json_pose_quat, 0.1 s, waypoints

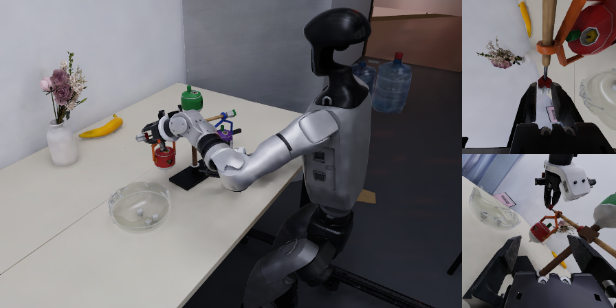R 318 113 110, 72 65 25, 31 -62 72, 76. L 429 213 193, 88 -2 -48, -46 24 -86, 21. Camera -264 889 718, 46 -72 -52, -84 -54 0
{"right": {"position": [0.318, 0.113, 0.110], "rotation": [0.037, 0.432, 0.432, 0.791], "gripper": 0.076}, "left": {"position": [0.429, 0.213, 0.193], "rotation": [0.398, -0.523, 0.681, -0.323], "gripper": 0.021}}

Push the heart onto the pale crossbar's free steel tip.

{"right": {"position": [0.318, 0.113, 0.111], "rotation": [0.035, 0.433, 0.431, 0.791]}, "left": {"position": [0.428, 0.210, 0.192], "rotation": [0.399, -0.520, 0.683, -0.322], "gripper": 0.006}}
